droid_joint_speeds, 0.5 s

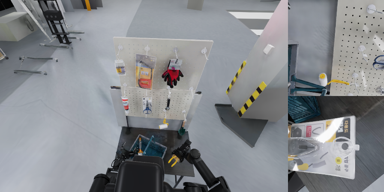R joints -12 -47 29 -99 -139 23 -82, 381 -263 138, 1 12 -99, -66 -75 -10, 69. L joints 17 8 -6 -91 13 -18 -23, 450 145 202, 89 -45 3, -45 -89 12, 107. Camera -113 -1 1406, 70 4 -71, 6 -100 0

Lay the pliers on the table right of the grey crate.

[-0.35, 0.16, 0.34, 0.88, -0.06, 0.42, 0.23, 0.73, 0.00, 0.00, 0.00, 0.00, 0.00, 0.00, 0.00, 0.00]
